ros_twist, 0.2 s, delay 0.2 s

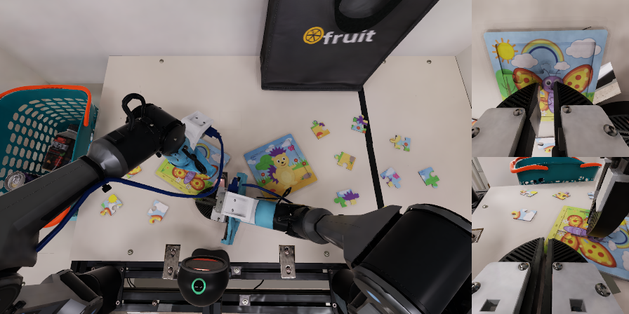R 194 63 21, 20 90 -38, 98 -21 1, 4. L 284 96 21, 2 -2 -100, -52 -86 0, 18. Camera 143 -26 585, 28 1 -96, 1 -100 -1

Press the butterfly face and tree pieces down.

right_twist: {linear: {x: 0.000, y: 0.000, z: 0.000}, angular: {x: 0.02, y: 0.00, z: 0.00}}
right_gripper: {position: 0.004}
left_twist: {linear: {x: -0.013, y: 0.009, z: -0.036}, angular: {x: 0.07, y: 0.06, z: -0.01}}
left_gripper: {position: 0.016}
